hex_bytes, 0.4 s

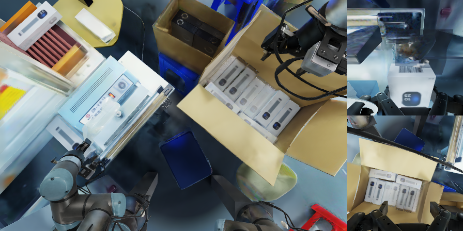R 266 412 187, 0 100 0, -87 0 49, 88. L -444 753 -47, -33 90 29, -65 0 -76, 77. Camera 780, -2 99 14, 100 2 0

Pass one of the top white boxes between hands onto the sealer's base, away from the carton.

80080080080080080000074D7F164E800800800001
